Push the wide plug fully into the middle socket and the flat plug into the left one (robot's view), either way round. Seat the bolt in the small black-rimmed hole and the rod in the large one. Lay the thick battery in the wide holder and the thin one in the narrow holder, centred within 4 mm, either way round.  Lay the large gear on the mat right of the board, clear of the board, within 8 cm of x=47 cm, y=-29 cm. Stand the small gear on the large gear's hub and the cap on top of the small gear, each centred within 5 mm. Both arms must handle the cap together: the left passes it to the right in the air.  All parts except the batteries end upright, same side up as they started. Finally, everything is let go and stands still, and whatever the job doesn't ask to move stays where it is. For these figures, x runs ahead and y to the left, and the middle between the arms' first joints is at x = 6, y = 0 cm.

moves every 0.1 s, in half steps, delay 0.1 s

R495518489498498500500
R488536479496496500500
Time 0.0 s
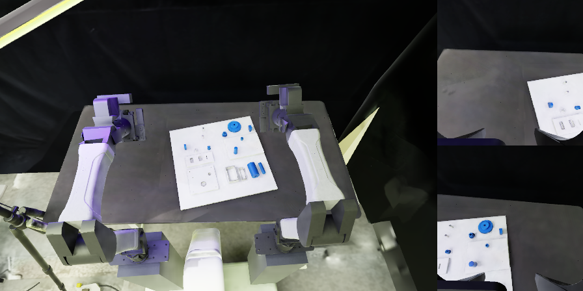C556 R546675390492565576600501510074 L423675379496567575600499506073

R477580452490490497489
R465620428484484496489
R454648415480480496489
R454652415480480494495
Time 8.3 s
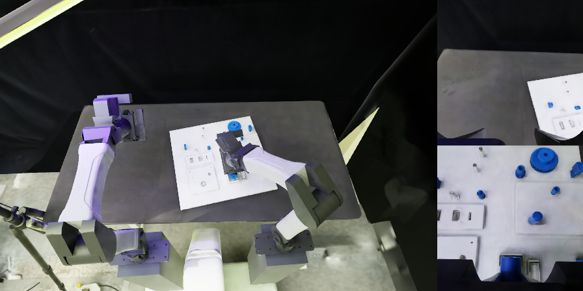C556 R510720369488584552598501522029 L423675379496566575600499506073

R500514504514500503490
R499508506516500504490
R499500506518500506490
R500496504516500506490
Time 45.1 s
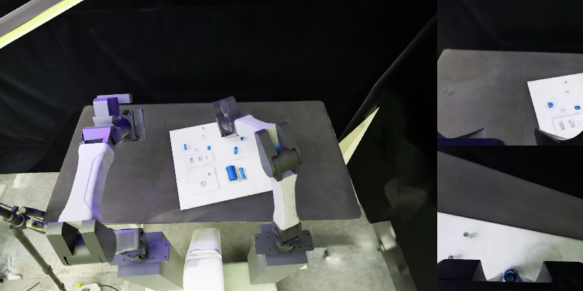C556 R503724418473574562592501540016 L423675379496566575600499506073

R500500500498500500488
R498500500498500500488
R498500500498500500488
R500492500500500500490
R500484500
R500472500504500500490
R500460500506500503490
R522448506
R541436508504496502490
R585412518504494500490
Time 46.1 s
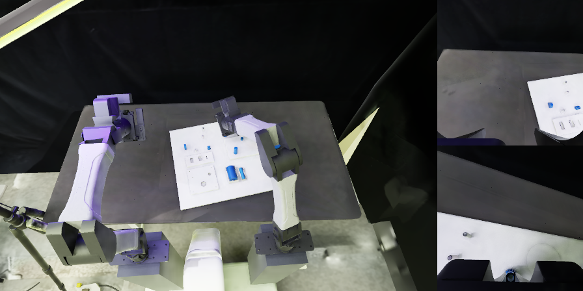C556 R504724418473574561592501539012 L423675379496566575600499506073

R614392527506490501490
R631390521508486501490
R632402507508480501490
R624442468502476498490
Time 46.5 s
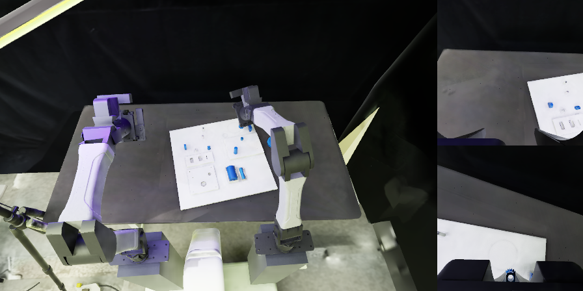C556 R525713424474574562592501538012 L423675379496566575600499506073

R614478441500472498490
R602502425498472498490
R594518423498474500490
R578518437500476500490
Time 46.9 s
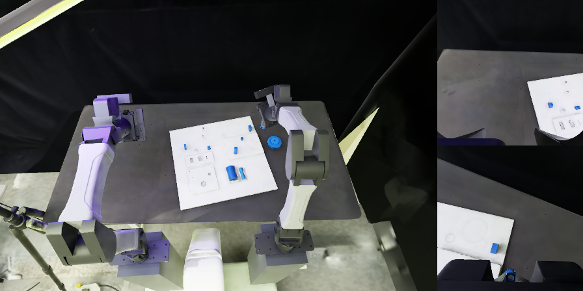C556 R547712418470574560590501544012 L423675379496566575600499506073

R565512448502476498490
R533508467506480499490
R510510479508484499490
R493500489508488501490
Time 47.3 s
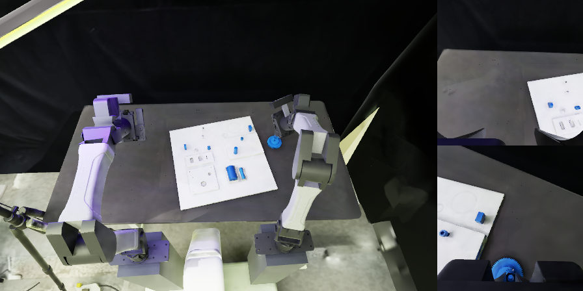C556 R559719410467577555587502549012 L423675379496566575600499506073

R488488499510490501490
R491476507512492499490
R493478505510494499490
R494478503508496499490
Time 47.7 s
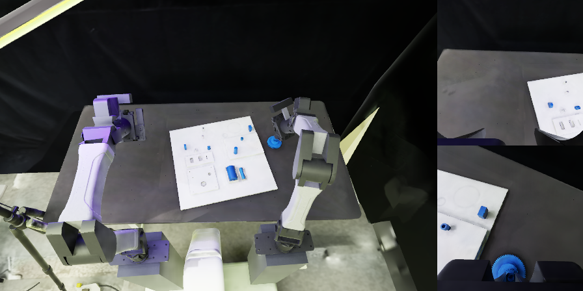C556 R559720409465576555586503552012 L423675379496566575600499506073

R494480501508496501490
R496480502508496501490
R496482502506498501490
R498490502
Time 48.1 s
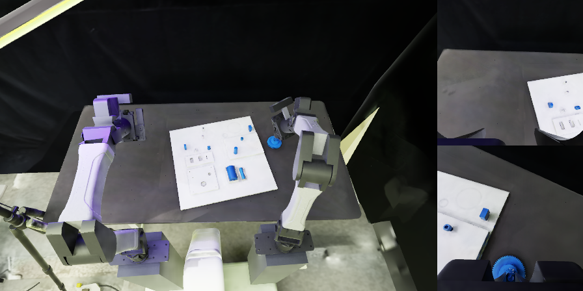C556 R558718409464574556585501553012 L423675379496566575600499506073

hold
R498504498
R498504498
R498504498
R498504498
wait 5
R500510496
R499518494500498500490
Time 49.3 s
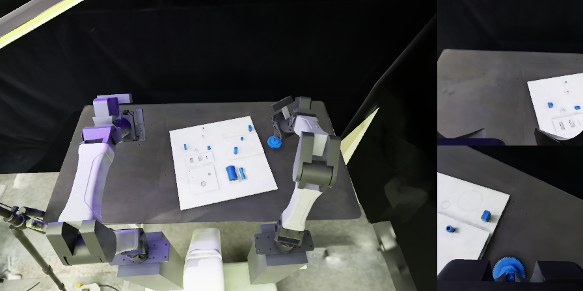C556 R558717410464574557585501553012 L423675379496566575600499506073

R499522494
R498518500
R499508506
R499504506
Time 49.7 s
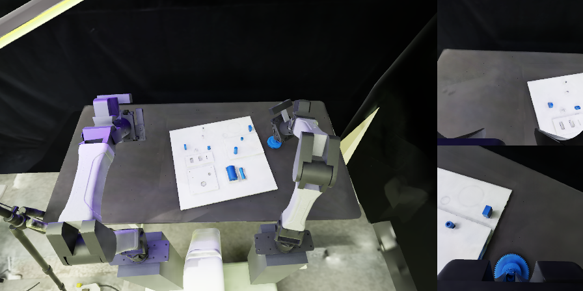C556 R558720408463574556585501553012 L423675379496566575600499506073

R500506504
R500506502
R500506502
R500506502
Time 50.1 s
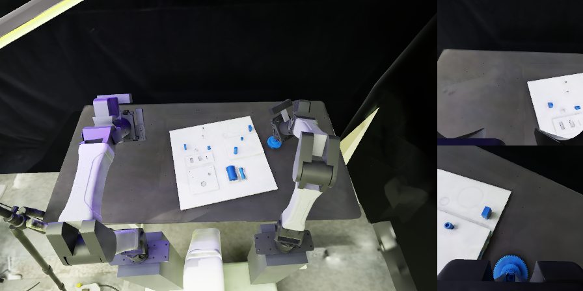C556 R558720408464574557585500553012 L423675379496566575600499506073

R500506502
R500506500
R500506500
R500506500
R500506500
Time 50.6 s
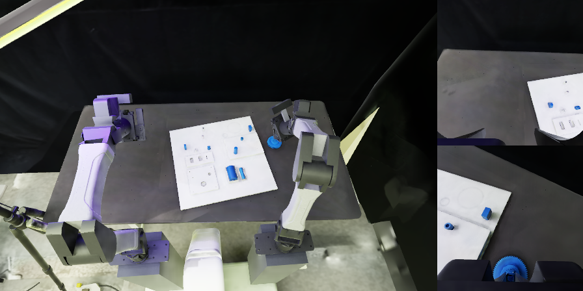C556 R558720409463573557584500554012 L423675379496566575600499506073

R500504500
hold
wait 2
R500500500500500498517 L518512504504504498500
R500500500500500498517 L533524509508508499500
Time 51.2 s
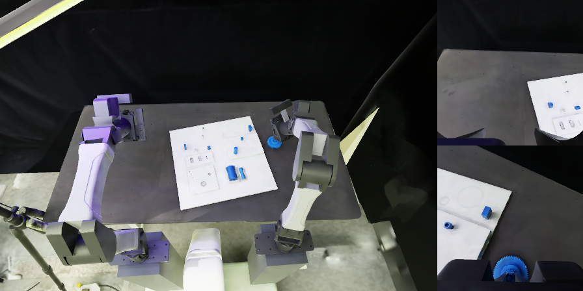C556 R558721409463574557584501554012 L423675379496566575600499506073

R505486492500500500516 L573552519516518498488
R511470485 L604566530525526494488
R515450473 L623572542535530493487
R513428467502496502500 L627564554543530490495
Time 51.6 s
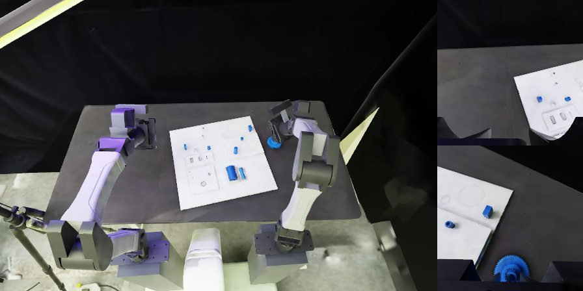C556 R557721407462575555584502555028 L439690379509565576599498489058

R496422476509490507511 L628554565549528489485
R477428486513486511511 L632546573553528487495
R463448490516474518506 L633550577552528485485
R459462490518464526500 L636552573552528485500
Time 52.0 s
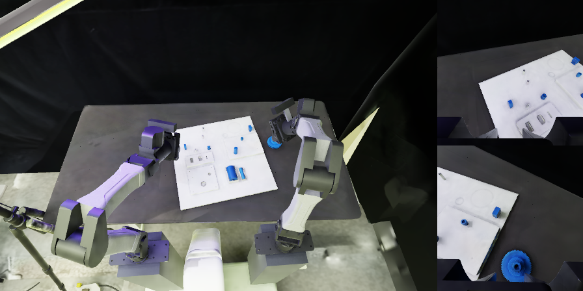C556 R557714404458572555581503559041 L458705383525554580596498472038

R445466489523454532500 L624538568550526483487
R431468487526446539500 L615520563550524483500
R419474484528440543500 L585494554546518484493
R413482482526438545500 L566478544542514486500
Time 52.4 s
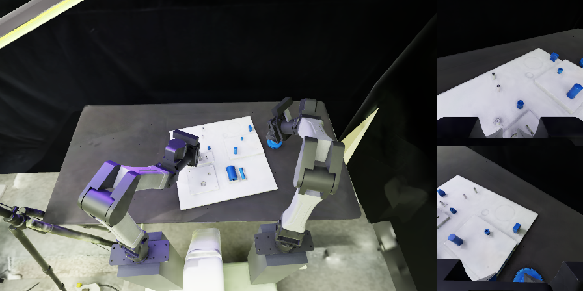C556 R548710404436558550565506576040 L476720390539542582590498457023

R412482479528436547500 L539468530531508489500
R411472481530436547500 L520470520523504492500
R421462488530442543500 L511478511515504495500
R425458489530448541500 L505490507508502499500
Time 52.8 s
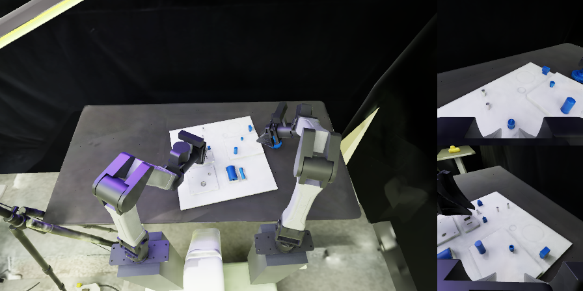C556 R537711402413537532538509592040 L482718394544529585589500454025

R443462487523460532500 L504500502
R458470482518472526500 L504504500
R476474482510484517500 L502506498
R487478485505492511500 L502506498
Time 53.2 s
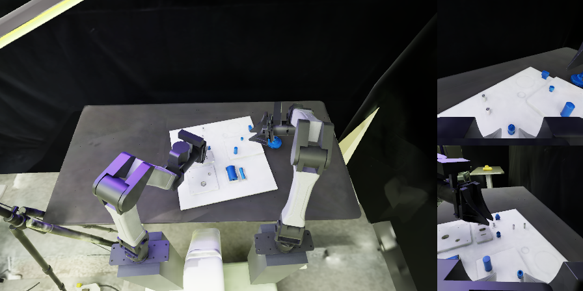C556 R528709402404521516517502599040 L483716395545526586589501454025

R493480491503496506500 L502504498
R496482498 L502504498
R498486500 L500502498
R498488502 L500502498
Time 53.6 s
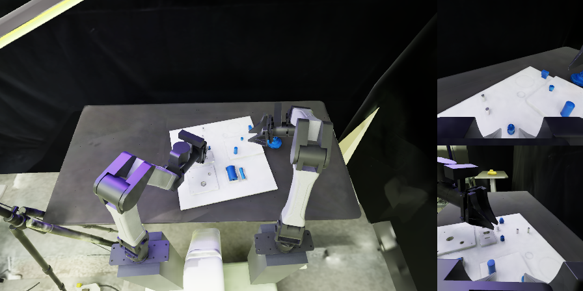C556 R527707400403518514514501599040 L483717395545526585588501453025

R500490502
R500494502
hold
hold
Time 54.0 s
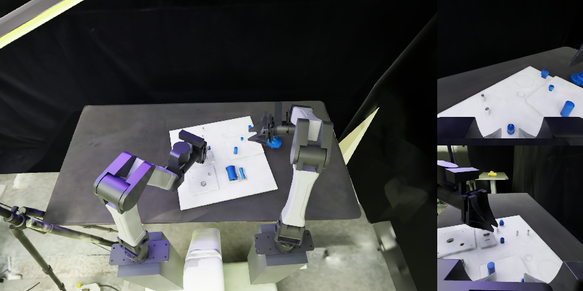C556 R527706400402517514514500599040 L483717395545526585588501453025

hold
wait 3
L505510509
L509518515
L516528526
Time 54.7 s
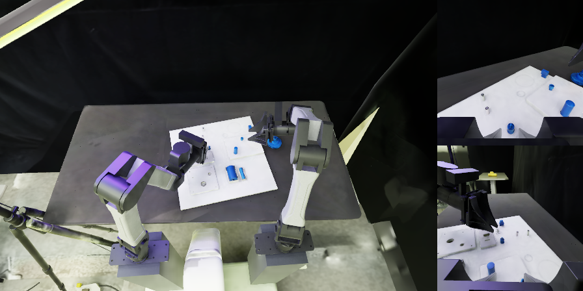C556 R527706400402517514514500599040 L483718395545527585588501453025

L521524536
L524508542507502495500
L524496542511502495500
L517484534511500493500
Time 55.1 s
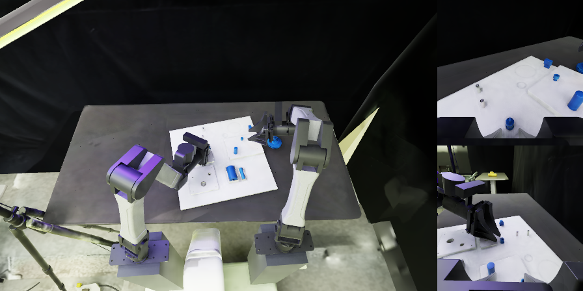C556 R527706400402517514514500599040 L485726398545531584588501452025

L510486523506500497500
L506480517506500497500
L506480517506500497500
L506480517506500497500
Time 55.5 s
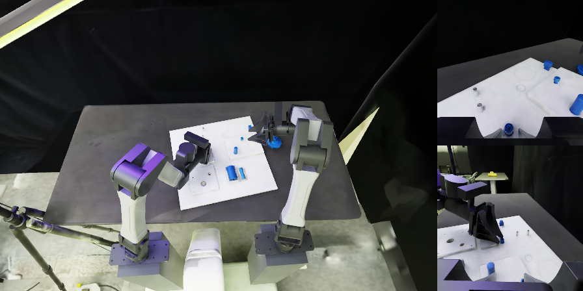C556 R527706400402517514514500599040 L486727399546529584588501452025

L506480517506498497500
L505484515504498496500
L501492508
hold
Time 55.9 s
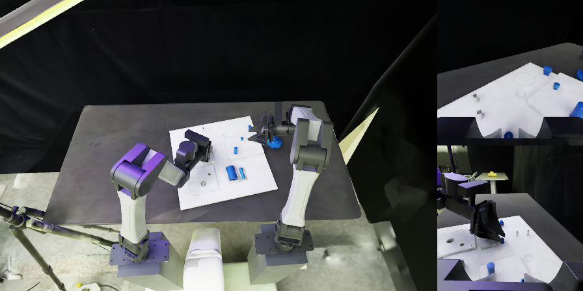C556 R527706400402517514514500599040 L487724401546526585588501452025

hold
hold
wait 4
L498500500500500500475
L498500500500500500475
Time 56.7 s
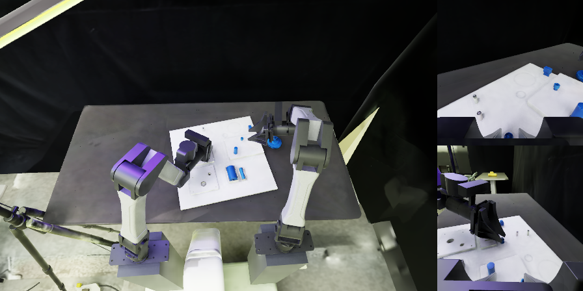C556 R527706400402517514514500599040 L487724401546526585588501452018

L500500500500500500489
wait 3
L500492500
L500484500
L500472500502500498499
L500462500
L518452502504512498499
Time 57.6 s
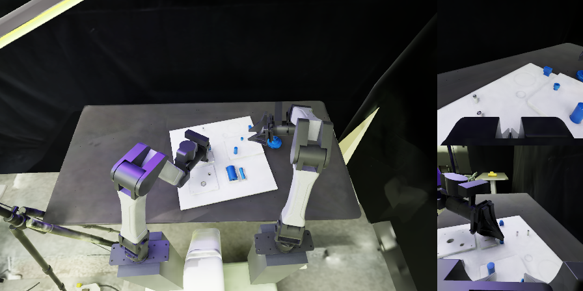C556 R527706400402517514514500599040 L487724401546527585588501452001

L534446503504526498499
L558442504504542500499
L570442501502554502499
L575444495502562504499
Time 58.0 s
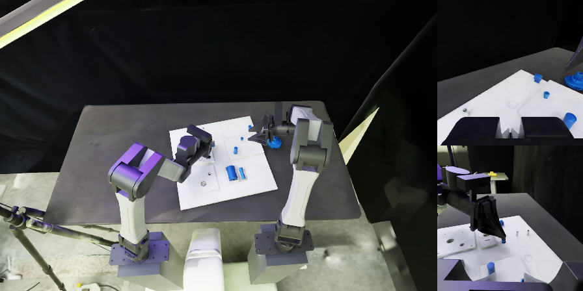C556 R527706400402517514514500599040 L493718403556525579582500442001

L575446491499566506499
L576454485499568506499
L576464481497568508499
L573478477493568509499
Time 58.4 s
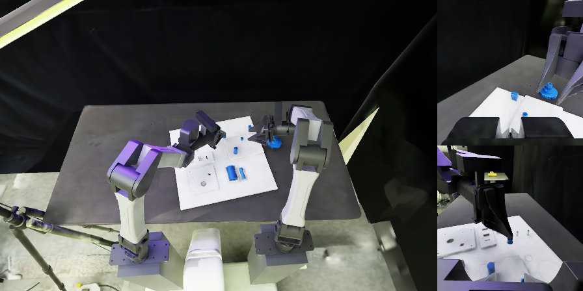C556 R527706400402517514514500599040 L505707405577521561562502421001

L569496474489566513499
L551512471487554513499
L537518469489544511499
L519524468489530509499
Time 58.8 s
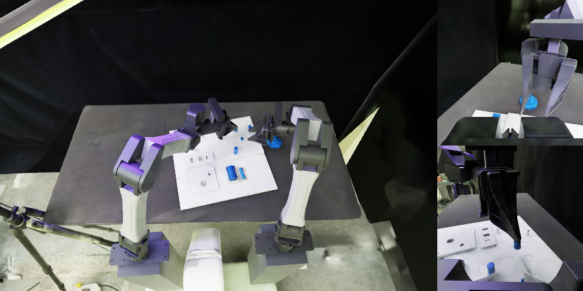C556 R527706400402517514514500599040 L517700406590522537537504407001

L508524475491520507499
L502520480493512507499
L499514486495508506499
L501508492498506504499
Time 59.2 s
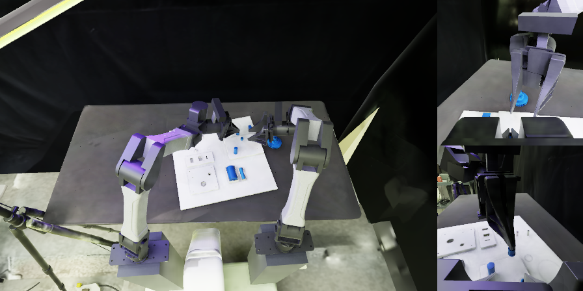C556 R527706400402517514514500599040 L518702403593525528529501404001

L501506494
L500504496
L500504496
L500504498
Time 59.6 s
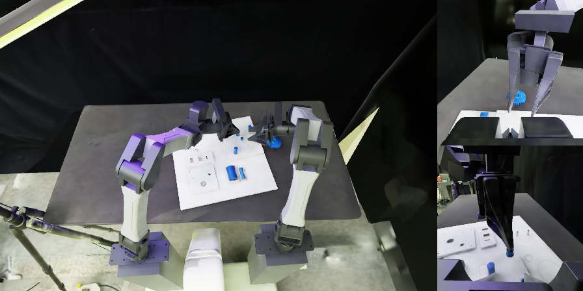C556 R527706400402517514514500599040 L518703403593526526527501404001

hold
hold
hold
hold
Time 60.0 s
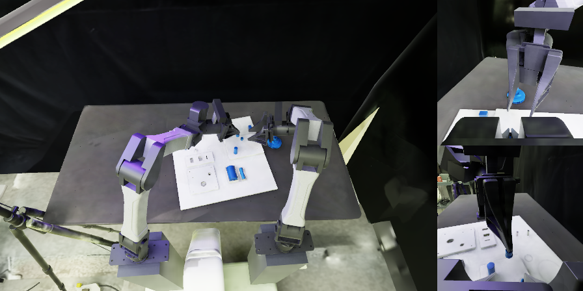C556 R527706400402517514514500599040 L518703402593527526527501404001

hold
R486502501
R472502503
R454502502
R445492503
R451482511508500501500
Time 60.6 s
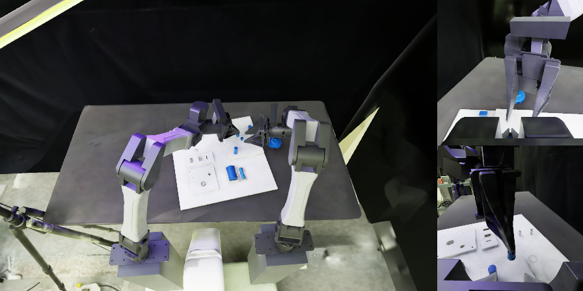C556 R521709399402517512513506599040 L518703402593527526527501404001

R460478520510502499500
R478482520508504499500
R491484511506504499500
R499484506506504499500
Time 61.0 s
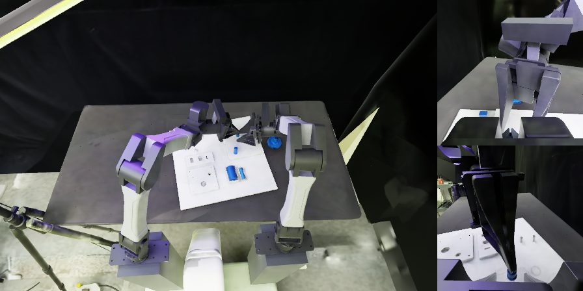C556 R516708401402517512513504599040 L518703402593527526527501404001

R500484500506502499500
R500486496
R501488494
R501488494
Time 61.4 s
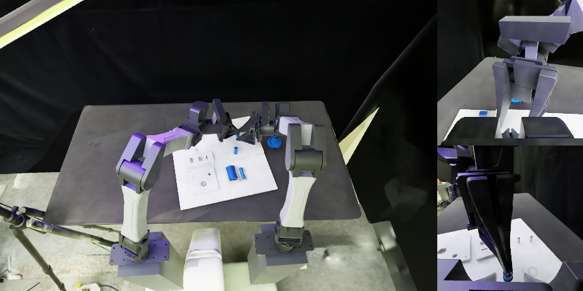C556 R516708402402517513514503599040 L518703402593527526527501404001

R500494496
hold
hold
hold
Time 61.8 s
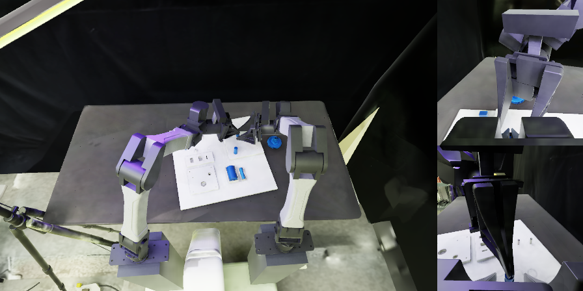C556 R516706401402517514514501599040 L518703402593527526527501404001

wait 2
R500502500498500500460
R500502500500500500460
R500502500500500500474
R500500500500500500489
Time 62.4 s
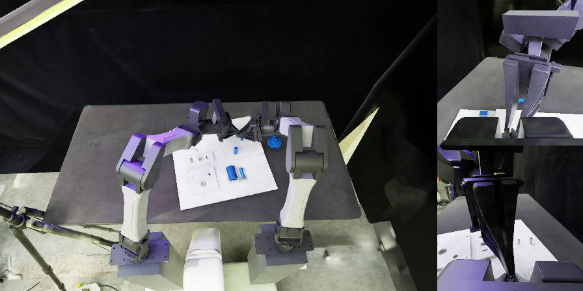C556 R516706401402517514514501599011 L518703403593527526527501404001

R500500500500500500489
R500502500500500500489
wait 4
L500500500500500500514
L500500500500500500509
L500500500500500500508
L500500502500500500506
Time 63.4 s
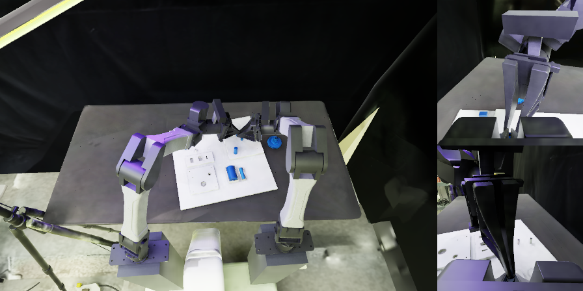C556 R516706401402517514514501599011 L518703402593527526526501404004

L500500502500500500506
L500500502500500500506
L484496496500500500506
L469492491500500500506
R514498497 L449488485500500500506
R533496495 L431486481500498500506
R551492497498504500490 L427488485496484504507
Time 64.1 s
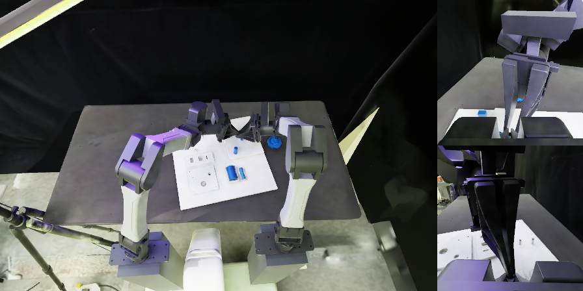C556 R515707400402517512513501599011 L517703401593526524525500403006

R568490506500508500490 L430492493491472507500
R562498506498518502490 L437502488485456511500
R550506503496526504490 L433514482477444512500
R552510507498538504490 L422524480471432513507
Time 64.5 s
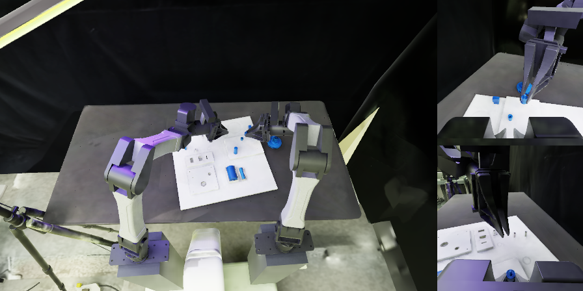C556 R525707400403518519519502598011 L505703402588530538540499408010

R564492528506548501490 L413528486471424513507
R577478554514554497490 L409530487469420513507
R584472564516556496490 L405534485466418515500
R585474560516558498490 L403538483464418515505
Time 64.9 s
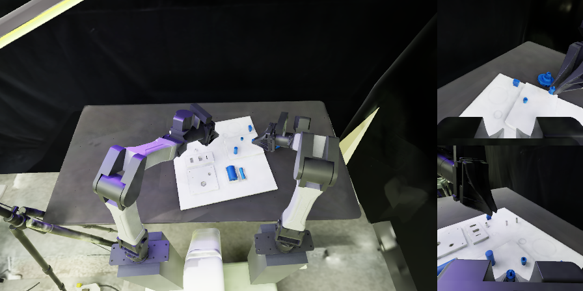C556 R533712398410519539541507591011 L494705402568540561569493427018

R583478552512558497490 L397542480464418515500
R582478546512558497490 L396546474464418515506
R584476546512558497490 L394548470464416517500
R578476544512554497490 L411542467466424515505
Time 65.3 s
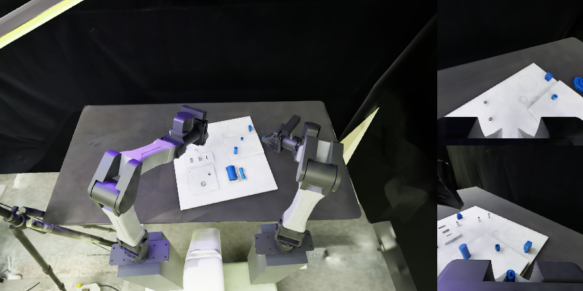C556 R546714403427521565567505574011 L480710402535554577593491464025

R575478537510552499490 L425532469471432513500
R557478532510538499490 L438518476477446510500
R542480524510528499490 L444514481481456508500
R528492521508518499490 L436528476481456510500
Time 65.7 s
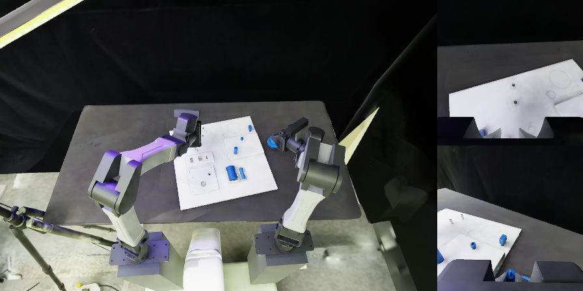C556 R554715406441520578580503560011 L472712401512562577599493490026

R519508514506510501490 L428540473477452512500
R513510509504506500490 L436542472477458510500
R509510507 L444538477479464510500
R508504505 L458528478483474506500
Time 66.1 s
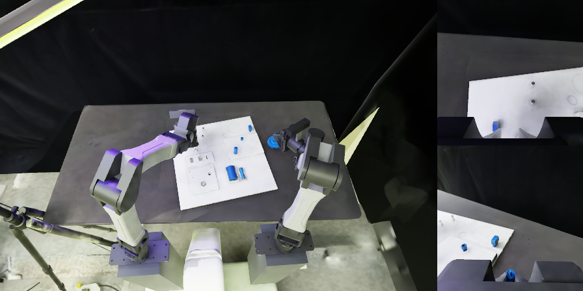C556 R556716408445519581583501556011 L466715399496567574600496509026

R507498507 L472520481487484505500
R508500505 L480514482492490503500
R506502505 L483512484492494503500
R506502505 L485512485494494503500
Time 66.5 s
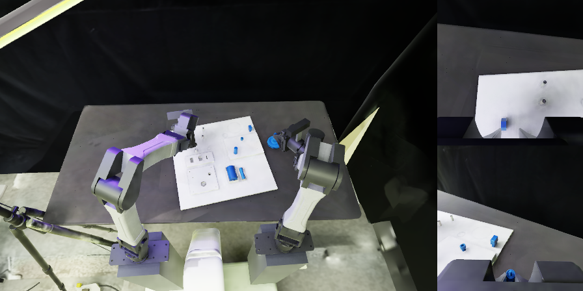C556 R556715408446518582583500555011 L463717399490569571599498516026

R504500502 L485512485494496503500
R504498504 L489510487494496501500
R502494504 L491508489
R500496504 L495506491
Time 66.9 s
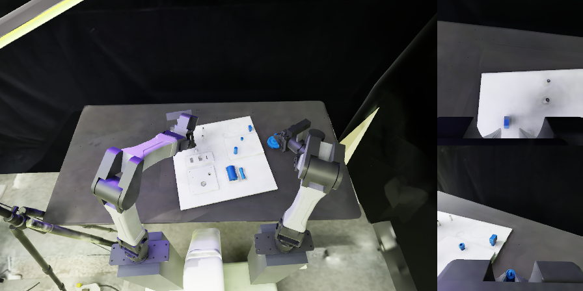C556 R557716408446519582584501555011 L462717398488571570598499518026

R500496504 L496504496
R500496504
R500496504
R500496502
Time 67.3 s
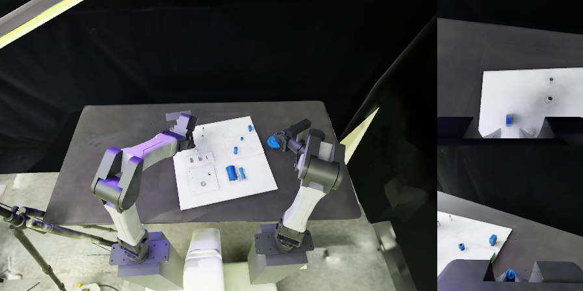C556 R557716408446518582584501555011 L461718397487571569598500518026

hold
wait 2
R500506500 L497516508
R500514500 L496530518
R500518500 L496540526
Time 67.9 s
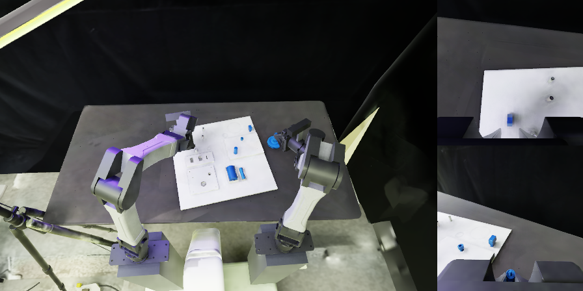C556 R557716408446518582584501555011 L460719397487572569598500519026

R500520500 L497548530
R500510498 L502534522
R500504498 L508516517504506498500
L513502513506506499500
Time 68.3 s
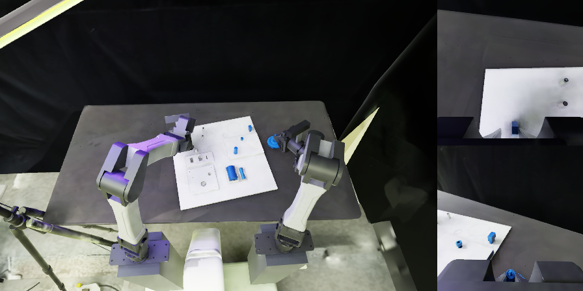C556 R557719409446518582584501555011 L458725399485573567598501521026

L513498511504506498500
R498504496 L511500509502506498500
R498504496 L511500507502506498500
R498504496 L509500507
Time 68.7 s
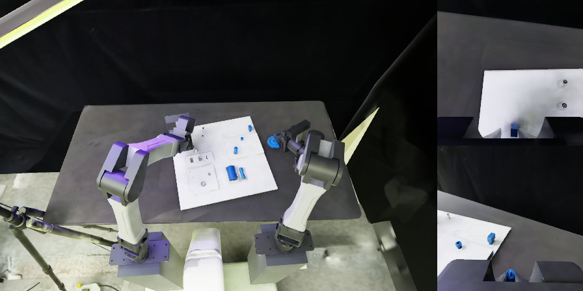C556 R557718409446518582584500555011 L458725400486572568598500520026

R498504496 L508502505
R498506496 L504504502
R498506496 L502504500
R498504496
